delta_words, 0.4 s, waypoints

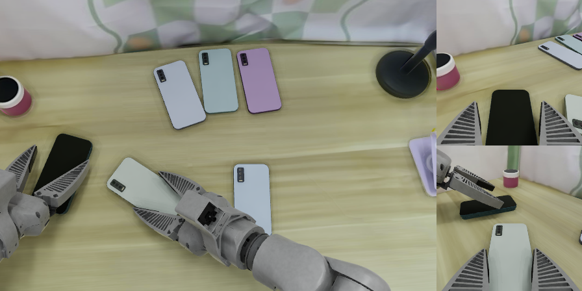R -102 750 153, -71 55 45, 54 0 84, 71. L -277 732 213, 21 60 77, 96 0 -27, 94. Camera 773, 3 95 32, 100 -3 0

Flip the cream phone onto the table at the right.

R right 15 up 47 away 11 tipnear 8 cw 9 tipleft 17 close 17 L right 18 up 44 away 1 tipaway 1 ccw 2 tipright 17 open 2
